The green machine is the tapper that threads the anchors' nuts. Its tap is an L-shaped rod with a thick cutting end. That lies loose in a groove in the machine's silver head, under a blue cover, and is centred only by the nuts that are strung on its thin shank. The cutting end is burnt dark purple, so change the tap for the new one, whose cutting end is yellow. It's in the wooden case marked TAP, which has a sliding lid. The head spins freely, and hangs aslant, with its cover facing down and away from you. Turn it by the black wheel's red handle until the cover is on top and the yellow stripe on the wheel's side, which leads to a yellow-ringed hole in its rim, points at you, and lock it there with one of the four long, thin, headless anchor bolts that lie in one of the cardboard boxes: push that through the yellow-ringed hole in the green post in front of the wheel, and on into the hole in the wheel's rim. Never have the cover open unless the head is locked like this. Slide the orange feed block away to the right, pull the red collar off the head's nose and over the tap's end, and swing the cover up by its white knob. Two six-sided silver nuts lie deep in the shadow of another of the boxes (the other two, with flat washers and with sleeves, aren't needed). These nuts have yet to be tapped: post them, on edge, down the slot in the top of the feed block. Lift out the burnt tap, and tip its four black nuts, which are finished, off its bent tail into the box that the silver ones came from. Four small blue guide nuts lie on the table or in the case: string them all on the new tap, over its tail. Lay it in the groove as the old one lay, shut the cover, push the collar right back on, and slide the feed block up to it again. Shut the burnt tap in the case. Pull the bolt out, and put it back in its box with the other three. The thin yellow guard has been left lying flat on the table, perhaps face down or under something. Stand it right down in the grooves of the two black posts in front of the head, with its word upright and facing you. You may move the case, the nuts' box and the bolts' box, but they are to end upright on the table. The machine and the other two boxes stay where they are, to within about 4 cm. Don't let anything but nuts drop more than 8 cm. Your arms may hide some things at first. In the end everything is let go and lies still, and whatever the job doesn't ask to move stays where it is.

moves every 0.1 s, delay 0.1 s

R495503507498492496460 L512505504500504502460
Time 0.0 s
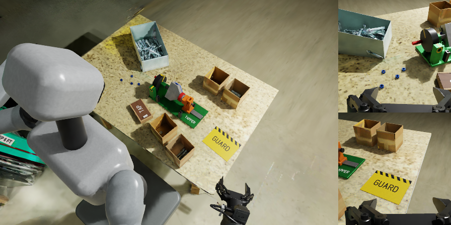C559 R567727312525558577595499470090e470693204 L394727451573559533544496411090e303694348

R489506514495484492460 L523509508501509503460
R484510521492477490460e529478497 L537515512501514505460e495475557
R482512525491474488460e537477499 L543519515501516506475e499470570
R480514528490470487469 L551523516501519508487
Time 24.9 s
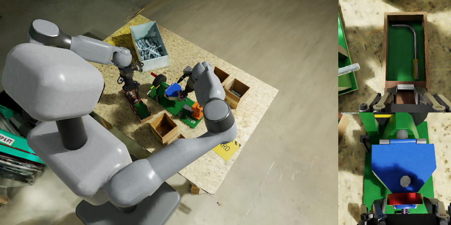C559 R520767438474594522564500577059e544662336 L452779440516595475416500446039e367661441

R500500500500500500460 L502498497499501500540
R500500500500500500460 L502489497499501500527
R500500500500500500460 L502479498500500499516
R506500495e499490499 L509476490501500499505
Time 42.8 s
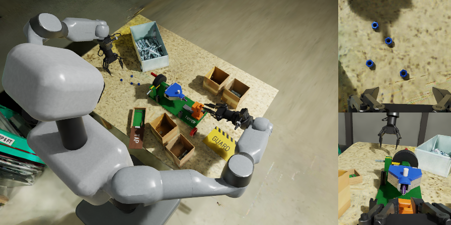C559 R546751414427536558557484581022e557689299 L420774490518596480427499431088e371651440

R472495495511492468500
R469494495511490467500
R467494496510487467500
R465495495509485468500
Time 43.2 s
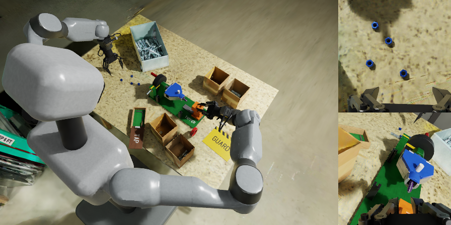C559 R537752413443559557530450581022e558678286 L420774490518596480427499431088e371651440

R464495496509482469500
R463496496508480470500e499493494
R463496496507478472500e500494502
R461496497507476474500
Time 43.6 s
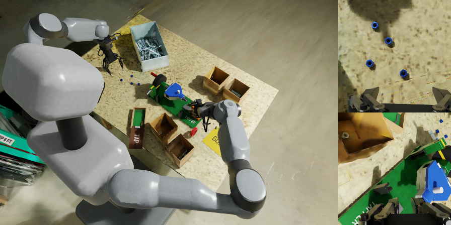C559 R524752411460575552482438576022e558672283 L420774490518596480427499431088e371651440

R462497497506474475500
R461497496504472477500
R464499495502470478500
R466500495502469478500
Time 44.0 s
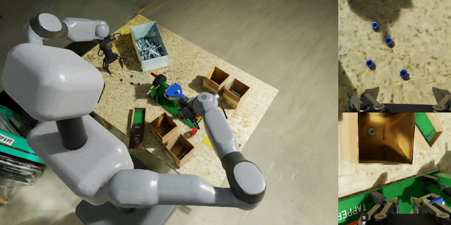C559 R511752409470584545436447556022e558669289 L420774490518596480427499431088e371651440

R468500496500468480500
R468501496499467481500
R472500498498467482500
R471500497497466483500e477441549
